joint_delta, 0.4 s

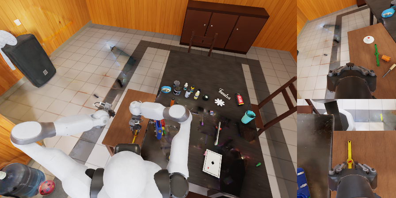R joints -137 -80 88 80 27 19 -70, 420 27 26, -24 6 -97, 24 97 0, 22. L joints -77 -40 114 -121 -128 22 -43, 553 212 183, 69 -2 -73, -29 -93 -25, 0. Camera -119 -62 1162, 63 -1 -77, 1 -100 2

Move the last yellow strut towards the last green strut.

R491497496495493500507478
